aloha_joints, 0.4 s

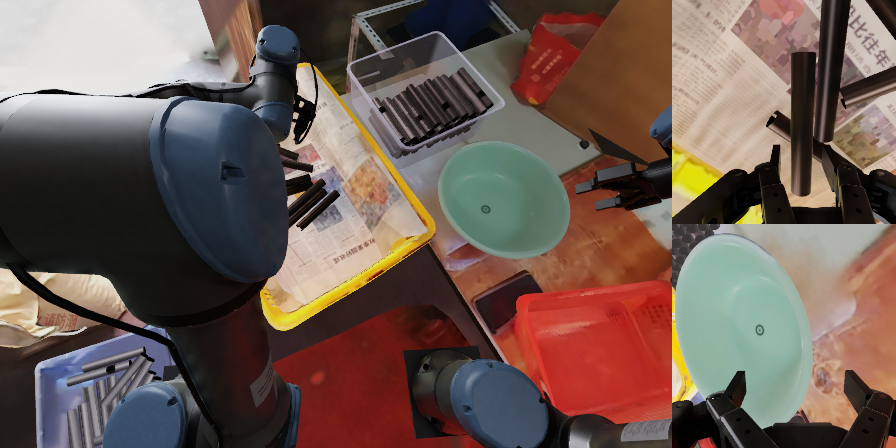R joints -132 -107 -103 -76 118 -33, 364 -584 137, 13 52 -85, -20 -82 -53, 88. L joints -95 -118 -102 -47 104 102, 608 129 51, 7 23 -97, -95 30 0, 40. Camera 79 0 752, 38 -5 -92, -6 -100 3
[-1.657, -2.068, -1.776, -0.814, 1.810, 1.785, 0.45, -2.300, -1.876, -1.797, -1.328, 2.067, -0.575, 1.00]

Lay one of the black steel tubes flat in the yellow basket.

[-1.651, -2.090, -1.789, -0.780, 1.810, 1.791, 0.41, -2.300, -1.876, -1.797, -1.328, 2.067, -0.575, 1.00]
